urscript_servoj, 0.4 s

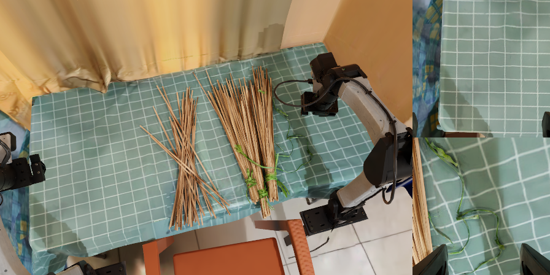R joints 0 92 81 -71 1 17, 317 -407 149, 14 -2 -99, -31 -95 -2, 57. L joints 14 78 97 -83 5 12, 278 453 291, 44 2 -90, 2 -100 -1, 98. Camera -99 68 1037, 42 -11 -90, -26 -97 0
servoj([-0.0061, 1.6075, 1.4156, -1.2329, 0.0233, 0.3048]) # right
rq_move(107) # right
servoj([0.2394, 1.3664, 1.6953, -1.4500, 0.0893, 0.2040]) # left
rq_move(0) # left

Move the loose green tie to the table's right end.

servoj([0.0271, 1.7665, 1.4064, -1.1568, 0.0190, 0.4735]) # right
rq_move(144) # right
